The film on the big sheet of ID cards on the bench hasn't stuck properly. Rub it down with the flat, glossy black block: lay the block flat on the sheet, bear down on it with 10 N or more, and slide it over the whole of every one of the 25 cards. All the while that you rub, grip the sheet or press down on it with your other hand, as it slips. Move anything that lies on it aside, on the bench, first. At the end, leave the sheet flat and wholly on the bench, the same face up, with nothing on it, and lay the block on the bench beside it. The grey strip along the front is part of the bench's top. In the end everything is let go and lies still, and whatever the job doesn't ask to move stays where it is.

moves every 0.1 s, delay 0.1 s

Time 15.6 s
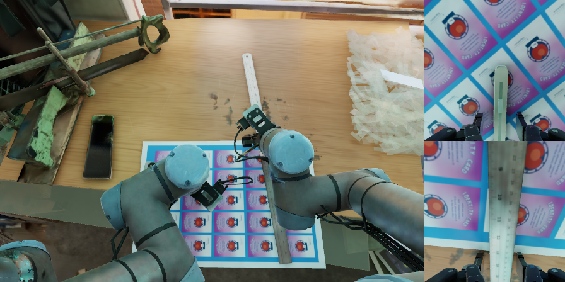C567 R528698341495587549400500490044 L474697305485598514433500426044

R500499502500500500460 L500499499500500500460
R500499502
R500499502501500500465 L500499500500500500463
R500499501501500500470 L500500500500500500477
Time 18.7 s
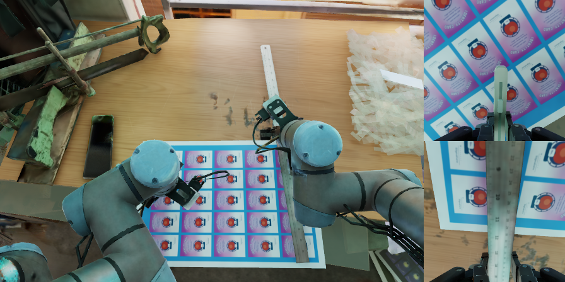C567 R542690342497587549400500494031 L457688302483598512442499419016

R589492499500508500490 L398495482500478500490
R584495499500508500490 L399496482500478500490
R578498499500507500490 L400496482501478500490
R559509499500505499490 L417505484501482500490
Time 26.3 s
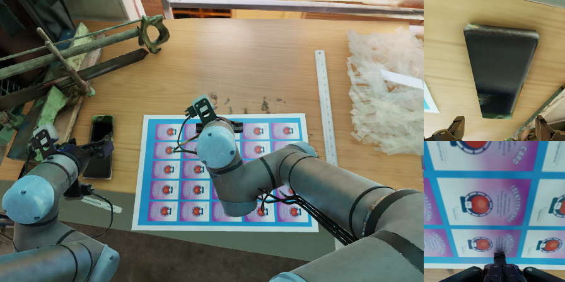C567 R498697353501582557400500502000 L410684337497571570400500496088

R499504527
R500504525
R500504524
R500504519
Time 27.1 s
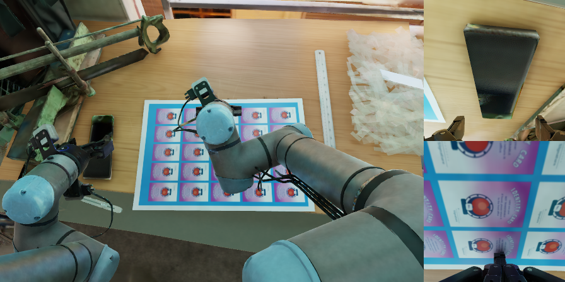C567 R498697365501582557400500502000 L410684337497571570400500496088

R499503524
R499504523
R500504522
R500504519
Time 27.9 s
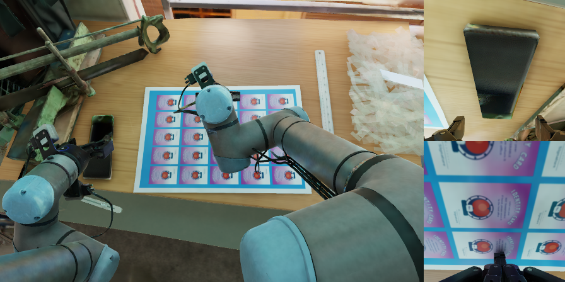C567 R497697377501582557400500502000 L410684337497571570400500496088

R500504513
R500504512
R500504510
R500504509
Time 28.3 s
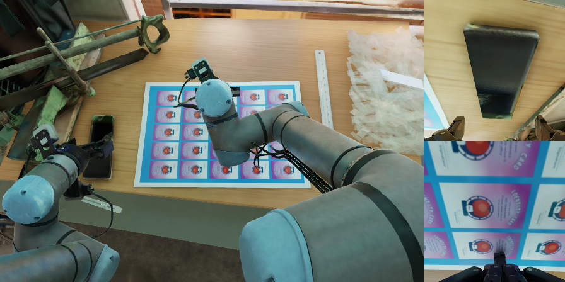C567 R497697380501582557400500502000 L410684337497571570400500496088

R500504508
R500504507
R500504506
R500504505
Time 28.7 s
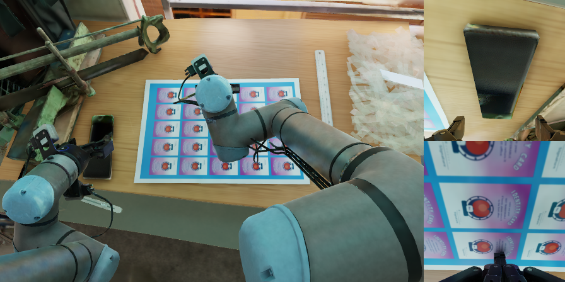C567 R497697383501582557400500502000 L410684337497571570400500496088

R500504504
R500504504
R500504503
R500503503
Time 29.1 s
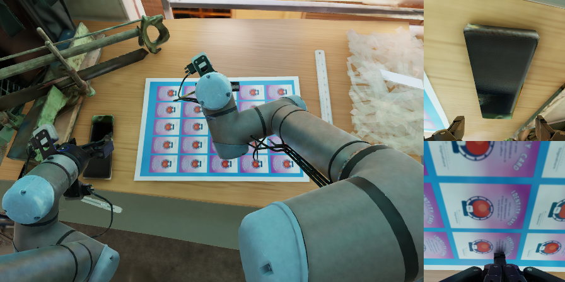C567 R497697384501582557400500502000 L410685337497571570400500496088

R500503503
R500503503
R500503503
R500503503
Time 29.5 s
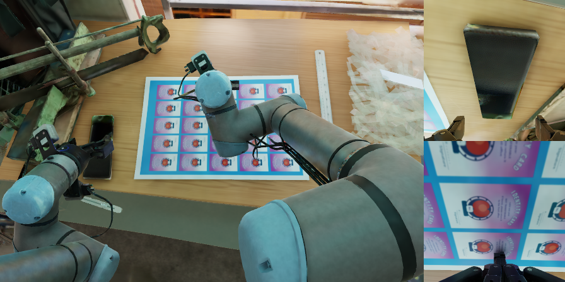C567 R497697385501582557400500502000 L410685337497571570400500496088

R500503502
R500503502
R500503502
R500503503
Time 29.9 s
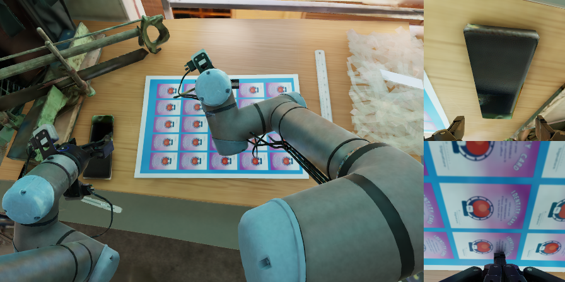C567 R497697386501582557400500502000 L410685337497571570400500496088

R500503502
R500503501
R500503500
R500504499
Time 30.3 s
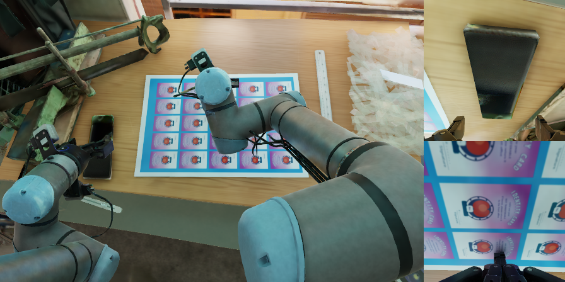C567 R497697387501582557400500502000 L410685337497571570400500496088

R500504499
R500500500
hold
R500499500
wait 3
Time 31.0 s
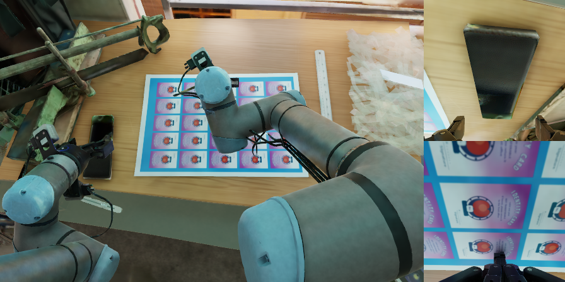C567 R497697387501582557400500502000 L410685337497571570400500496088

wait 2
R504486500 L500505500
R507472500 L500510500
R532471503494500500500 L501517500
R555475506487500501500 L501522500
R577485508481500501500 L501525500
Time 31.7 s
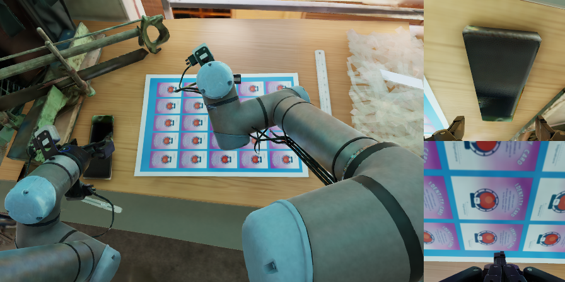C567 R500693388501583556400501502000 L410687337497571570400500496088

R591492510478500501500 L501525500
R599496511476501501500 L500522500
R603499511475501501500 L500519499
R604500511475501501500 L500514499
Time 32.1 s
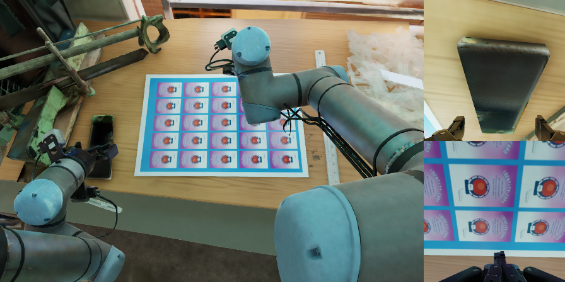C567 R520691390501592540400500502000 L410692337497571570400500496088

R604501511475501501500 L500510500
R594501510478500501500 L500507500
R583504508480500501500 L500505500
R559502505486500501500 L500503500
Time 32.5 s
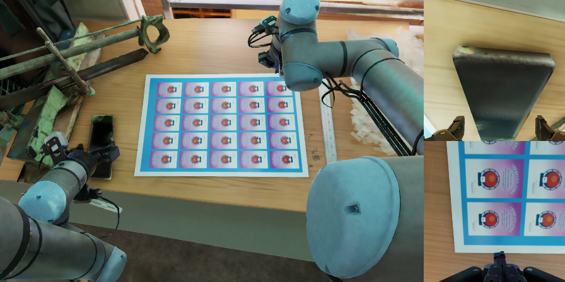C567 R544691393501598521400500503000 L410695337497571570400500496088

R538502503491500501500
R521501501495500501500
R510501501
R504501500
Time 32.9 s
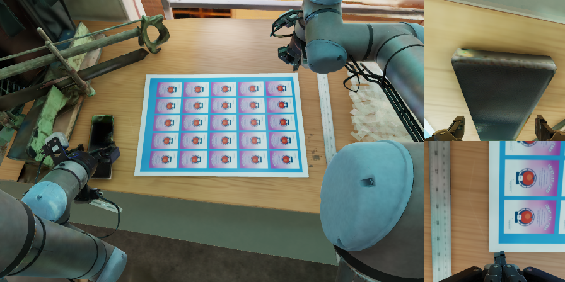C567 R556691394500599512400500503000 L410696337497571570400500496088

R502501500
hold
hold
hold
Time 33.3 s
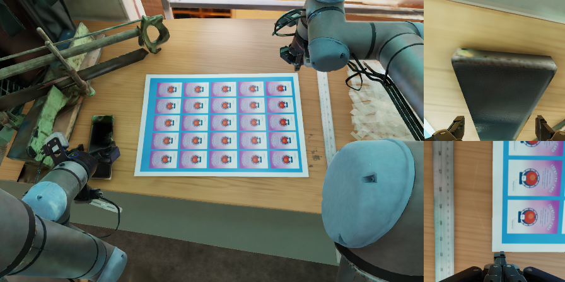C567 R557692394500599511400499503000 L410696337497571570400500496088

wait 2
R499511501499500499500 L501500500500500500460
R499521501 L501500500500501500460
R499522501 L501500500500501500460
R499519501
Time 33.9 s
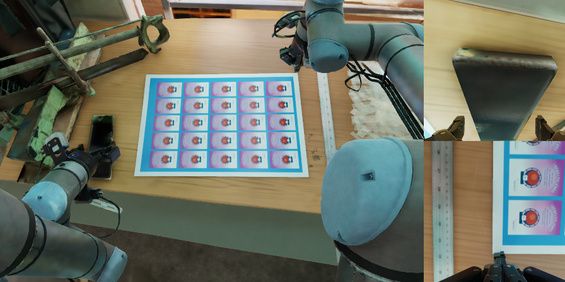C567 R557694394500599510400500503000 L410696337497571570400500496084

R499514501 L500500500500501500460
R499510500 L500500500500501501460
R499508500 L501487500500500501460
R499507499 L503474500500500501460
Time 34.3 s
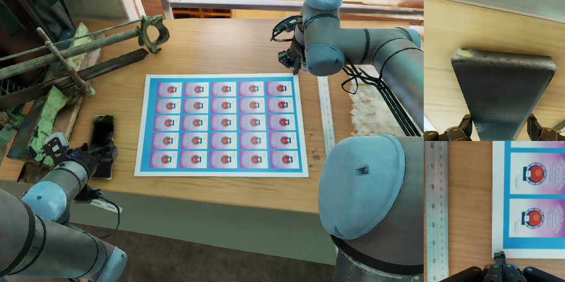C567 R557697395500599510400500503000 L410696337498571570400500496071

R500505499 L524470502500501500490
R500504499 L546470503
R500503499 L567478504500502499490
R500503499 L583485505500503499490
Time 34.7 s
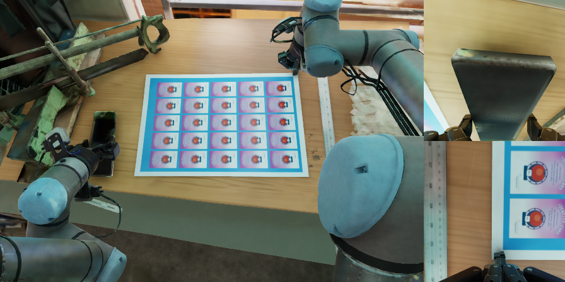C567 R557698395500599510400500503000 L415690337498571570400499497071

R500502499 L591490506501504500490
R500502499 L594494506501504500490
R500502499 L582502505501503500490
R500502499 L569510504
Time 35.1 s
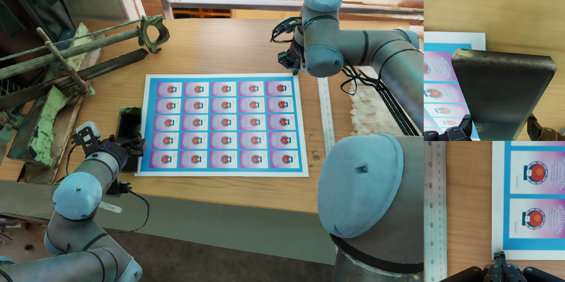C567 R557698395500599510400500503000 L436687339500571570400499501071

R500502499 L547520503
R500502499 L529527502
R500502499 L516525501
R500502499 L508520501
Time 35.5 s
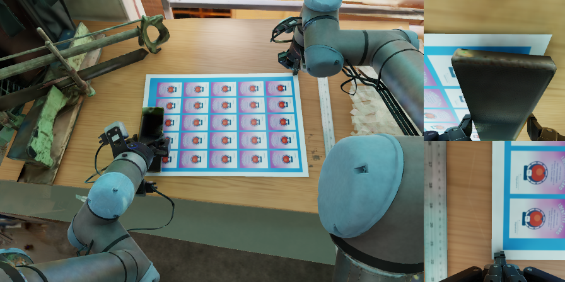C567 R557698395500599510400500503000 L449691339501571571400499502071

R500502499 L503513500
R500502499 L501507500
R500502499 L501504500
R500502498
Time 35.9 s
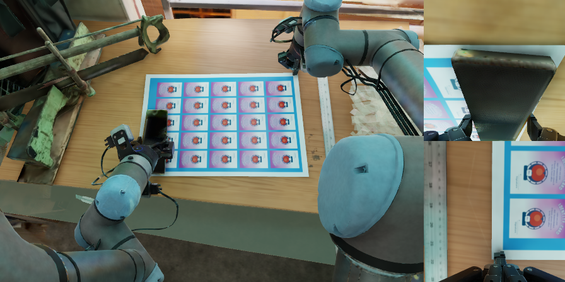C567 R557698395500599510400500503000 L450695340501571571400499502071

R500502498
R500502498
R500502498
R500502499
R500502499 L500501499504500500490
R500502498 L500501499509500500490
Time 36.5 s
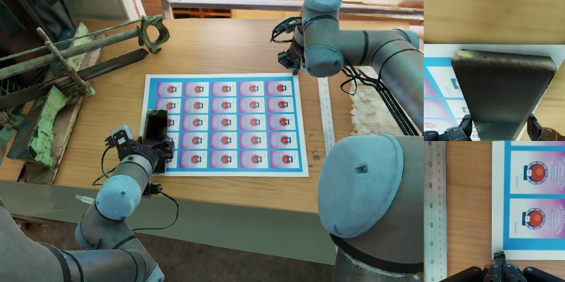C567 R557698395500599510400500503000 L450695340501570571400500502071

R500502498 L505501499509500500490
R500502498 L511501498507500500490
R500502498 L517501498504500500490
R500502498 L521502498
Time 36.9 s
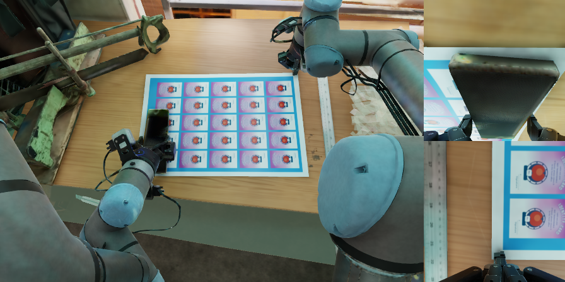C567 R557698395500599510400500503000 L452695340502565576400500502071

R500502499 L523502498
R500502498 L524502498
R500502498 L525502498
R500502498 L523501498
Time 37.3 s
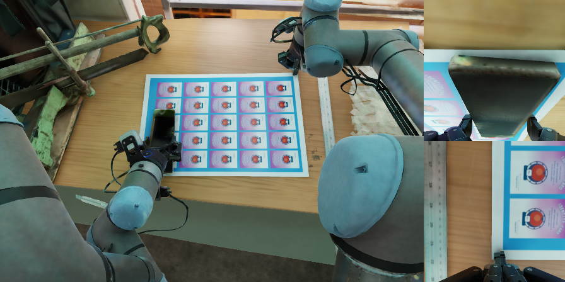C567 R557698395500599511400500503000 L456695340502564577400500503071

R500502498 L528502498
R500502498 L528501498
R500502498 L527501498
R500502498 L526501498
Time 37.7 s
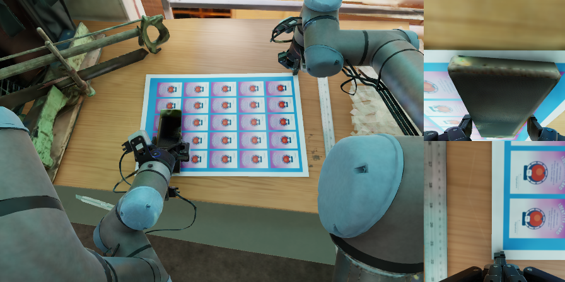C567 R557698395500599511400500503000 L462695340502564577400499503071

R500502498 L526501498
R500502498 L526501498
R500502498 L526501498
R500502498 L522500499
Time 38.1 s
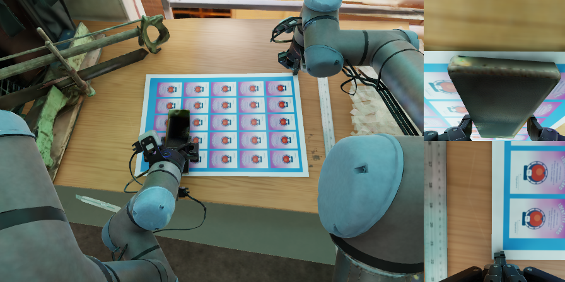C567 R557698395500599511400500503000 L468695339502564577400499503071

R500502498 L522501499
R500502498 L522500499
R499502498 L523500499
R499502498 L524501498
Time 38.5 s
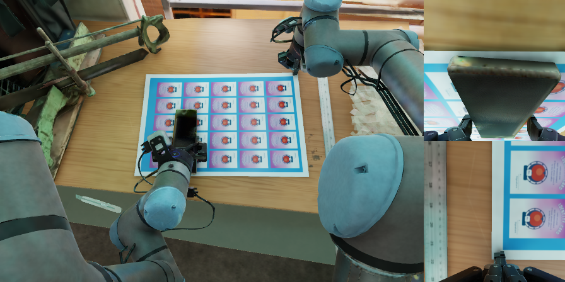C567 R557698395500599511400500503000 L473695339502564577400499503071

R500502498 L525501498
R500502498 L525501498
R500502498 L526501499
R500502498 L522501499
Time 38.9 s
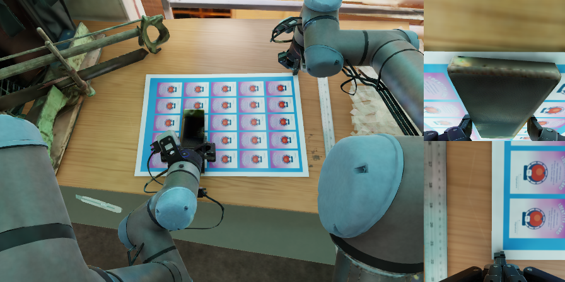C567 R557698395500599511400500503000 L479695339502564577400499503071

R500502498 L522501499
R500502498 L522501499
R500502498 L523501499
R500502498 L524502498
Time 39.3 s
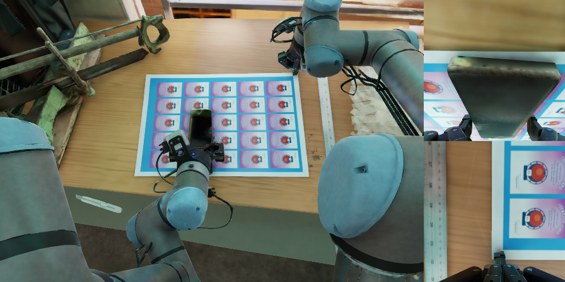C567 R557698395500599511400500503000 L484695339502564577400500503071

R499502498 L525502498
R500502498 L525502498
R500502498 L525502498
R500502498 L521502498
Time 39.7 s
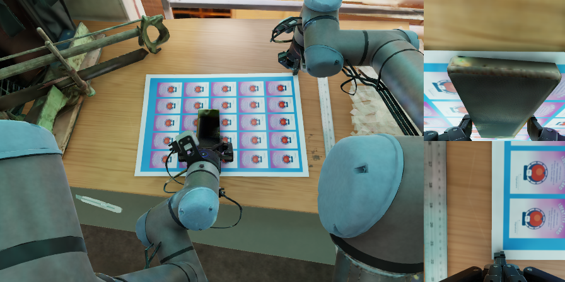C567 R557698395500599511400500503000 L490695339502564577400500503071

R500502498 L521502499
R500502498 L525502498
R500502498 L531503498
R500502498 L531503498
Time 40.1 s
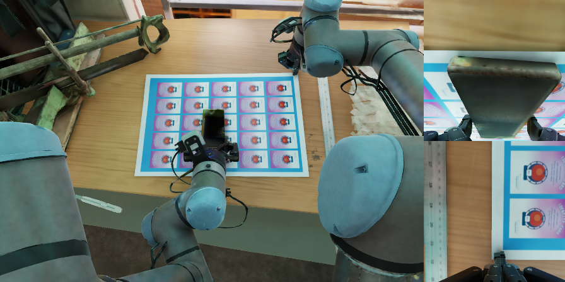C567 R557698395500599511400500503000 L494695339502564577400499503071

R499502498 L530503498
R499502498 L535503498
R500502498 L534503498
R500502498 L526503498
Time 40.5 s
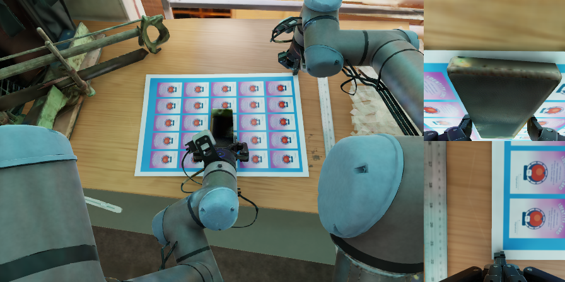C567 R557698395500599511400500503000 L500695339502564577400500503071

R500502498 L524503498
R500502498 L523503498
R500502498 L524503498
R500502498 L524503498
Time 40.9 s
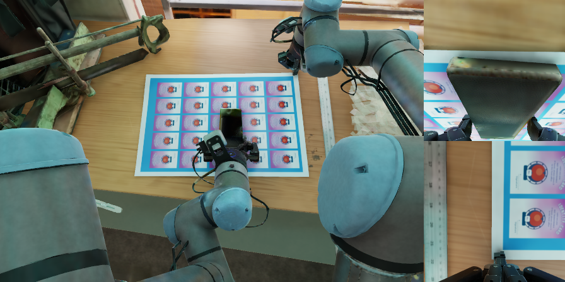C567 R557698395500599511400500503000 L506695339502564577400500503071

R500502498 L528503498
R500502498 L528503498
R500502498 L527503497
R499502498 L523503497
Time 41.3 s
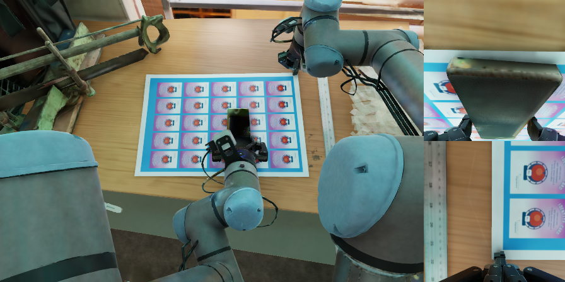C567 R557698395500599511400500503000 L512696339502564577400500503071

R499502498 L522503497
R500502498 L525503498
R500502498 L531503497
R500502498 L531503497
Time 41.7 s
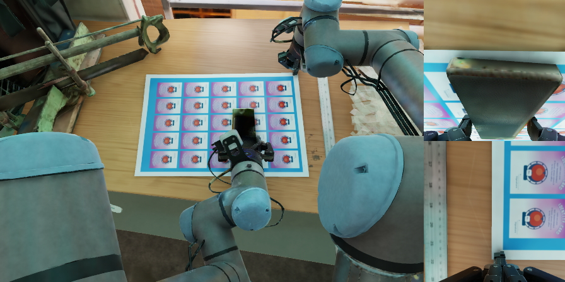C567 R557698395500599511400500503000 L516696338502564577400500503071

R500502498 L529504497
R500502498 L529503498
R500502498 L534504497
R500502498 L529504497
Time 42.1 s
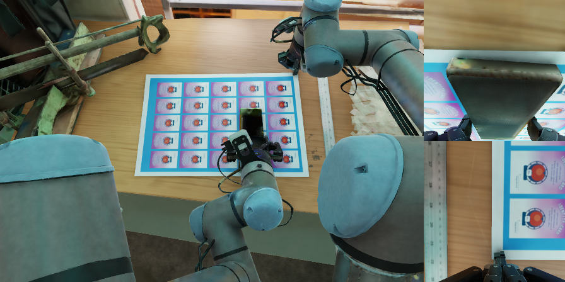C567 R557698395500599511400500503000 L522696338502564577400500503071

R499502498 L526504497
R499502498 L524503497
R500502498 L527503497
R500502498 L533504497
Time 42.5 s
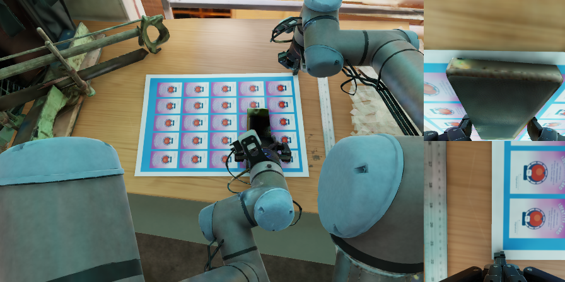C567 R557698395500599511400500503000 L526696338502564577400500503071

R500502498 L532504497
R500502498 L529504498
R500502498 L527504498
R500502498 L522504498
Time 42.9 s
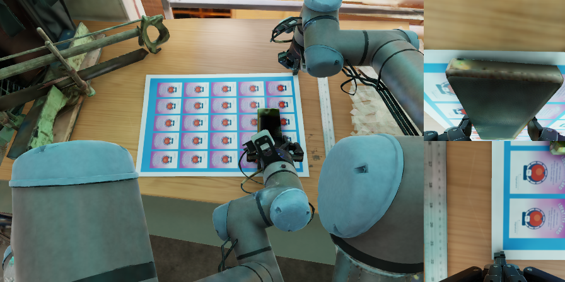C567 R557698395500599511400500503000 L533696338502564577400500503071

R500502498 L527504498
R499502498 L527505497
R499502498 L526504497
R500502498 L525504497
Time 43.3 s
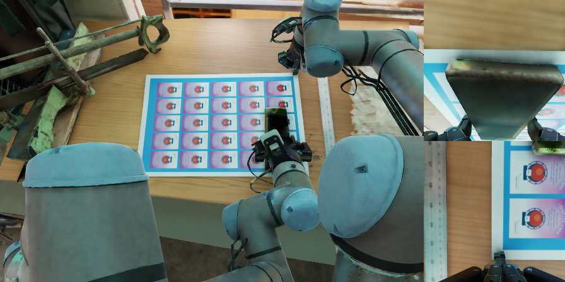C567 R557698395500599511400500503000 L539696338502564577400500503071

R500502498 L525504497
R500502498 L525504497
R500502498 L525504497
R499502498 L521503498
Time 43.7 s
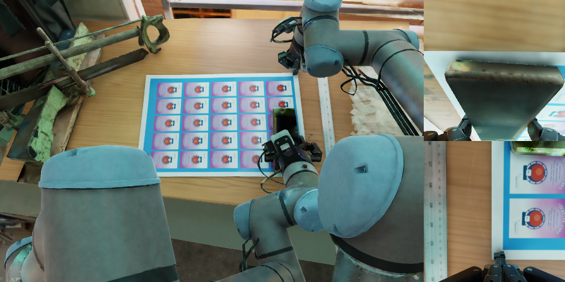C567 R557698395500599511400500503000 L545696338502564577400500503071

R499502498 L515503504
R499502498 L509503510
R499502498 L508503516
R499502498 L505503520
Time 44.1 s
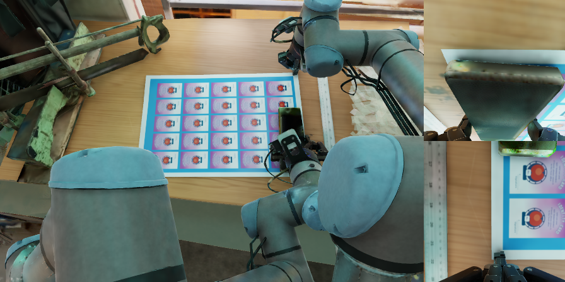C567 R557698395500599511400500503000 L549696339502564577400500502071

R499502498 L502503522
R499502498 L502503526
R499502498 L501504525
R500502498 L500504524
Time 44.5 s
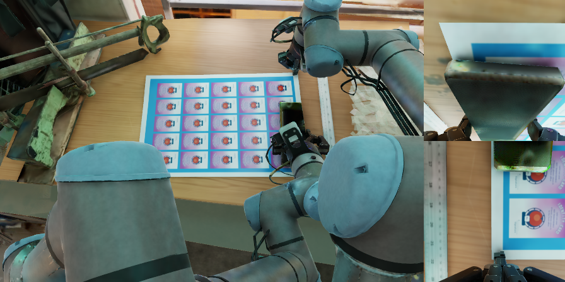C567 R557698395500599511400500503000 L550696343502564577400500502071

R499502498 L500504528
R499502498 L499504528
R499502498 L499504527
R499502498 L498504526
